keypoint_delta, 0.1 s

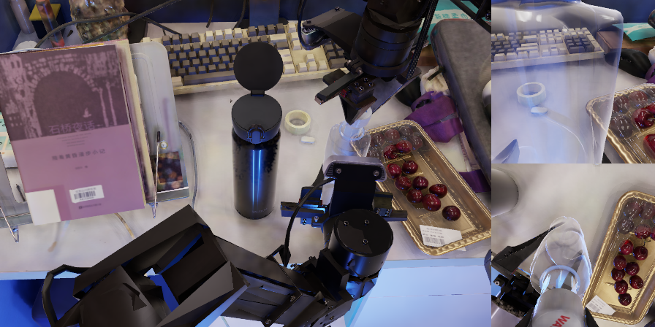R 144 414 416, -3 100 6, 81 -1 59, 31. L 138 544 420, 7 9 99, 100 2 -7, 50. Camera 612, 0 78 63, 100 0 0

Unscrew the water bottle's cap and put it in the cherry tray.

R499498501520499524469499489 L500500500460499503540500497
